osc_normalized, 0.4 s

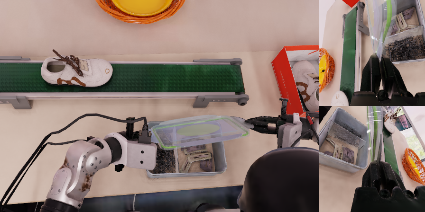R 264 -111 154, 24 91 -35, 78 3 62, 2. L 230 126 155, 43 -71 -57, -79 2 -62, 2. Camera -3 195 852, 40 -13 -91, -4 -99 12

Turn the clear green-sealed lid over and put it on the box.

[-0.048, 0.035, -0.233, -0.052, -0.680, -0.015, 1.00, 0.035, 0.040, -0.172, 0.130, -0.659, -0.104, 1.00]
